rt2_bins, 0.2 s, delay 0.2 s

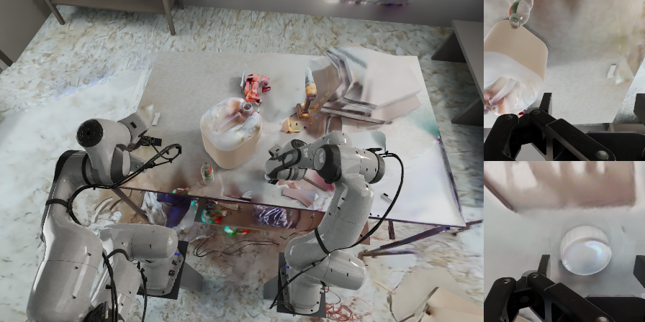R 493 -152 30, -1 25 -97, -100 1 2, 89. L 349 360 509, 49 -1 -87, 2 100 0, 89. Camera -140 -33 1358, 47 3 -88, 11 -99 2

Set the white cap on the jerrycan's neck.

0 128 128 128 128 128 128 0 128 128 128 128 128 128 0
